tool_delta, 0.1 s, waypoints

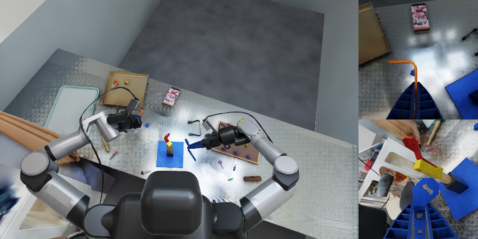R 75 971 308, -91 38 -14, 23 78 58, 18. L -200 962 469, 31 79 53, 88 -3 -48, 3. Camera 1193, 2 90 43, 100 -2 0

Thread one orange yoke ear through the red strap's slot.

R500500500500500499482 L546588474490512509497
